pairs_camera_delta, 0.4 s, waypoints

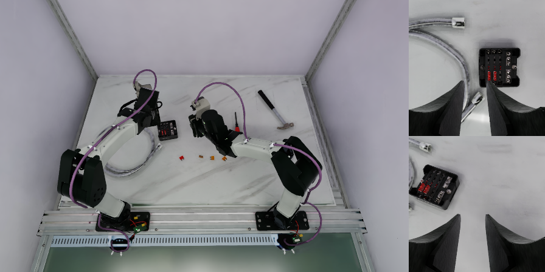R -40 -56 976, -52 -48 71, 84 -46 30, 34. L -222 -69 974, -13 -23 96, 98 -17 9, 31. Camera 945, 1 -50 -86

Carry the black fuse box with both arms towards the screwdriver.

R: position x=-42 y=+10 z=+2 rotation rx=+2.1 ry=-3.9 rz=-6.9 grip=-1 | L: position x=+15 y=+28 z=+19 rotation rx=-7.9 ry=+0.9 rz=-0.5 grip=-1
